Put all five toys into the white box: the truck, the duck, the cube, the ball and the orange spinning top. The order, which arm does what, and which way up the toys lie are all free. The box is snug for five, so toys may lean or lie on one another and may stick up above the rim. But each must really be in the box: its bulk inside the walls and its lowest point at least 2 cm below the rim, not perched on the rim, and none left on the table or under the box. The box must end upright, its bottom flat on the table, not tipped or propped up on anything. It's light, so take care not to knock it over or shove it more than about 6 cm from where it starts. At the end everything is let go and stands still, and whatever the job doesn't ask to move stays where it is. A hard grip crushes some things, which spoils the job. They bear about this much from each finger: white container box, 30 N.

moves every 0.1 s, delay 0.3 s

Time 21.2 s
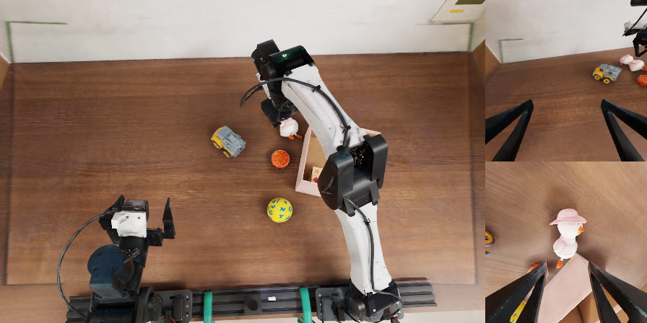C569 R531672351521597516585474546060 L446657289500531595599510497099

hold
R503504501499500499533
R506509502498500499533
R510519503495499498516
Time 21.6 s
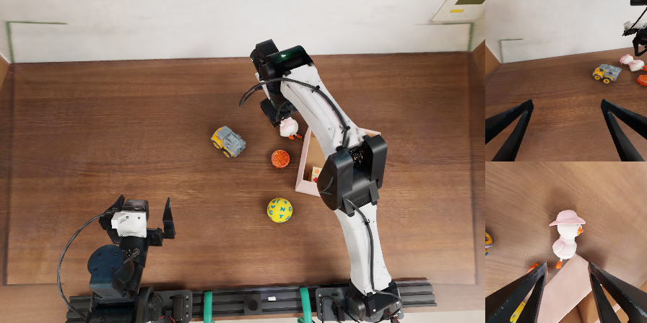C569 R531672351522596517584473546060 L446657289500531595599510497099

R514527504493499497500
R514533504492499497500
R516534504493500497500
R515528504495501498500
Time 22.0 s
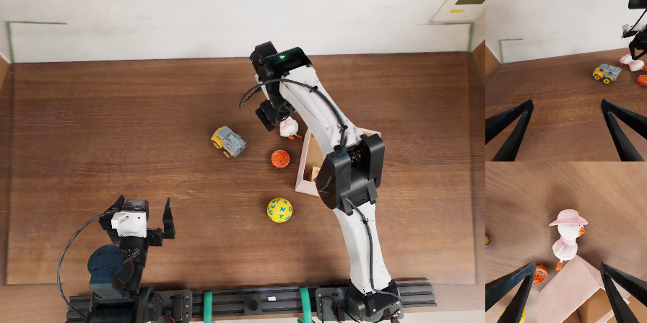C569 R531675352523596515583473549093 L446657289500531595599510497099

R513524504496502498500
R507518502497501499500
R503515501497500499500
R502507502
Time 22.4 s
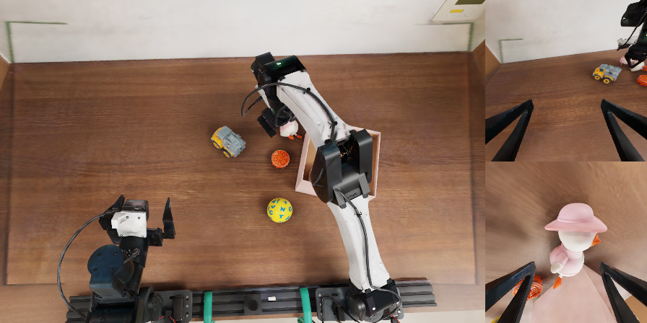C569 R534685352526596508581474552093 L446657289500531595599510497099

R503502503
R504500503
R504500503
R505500502
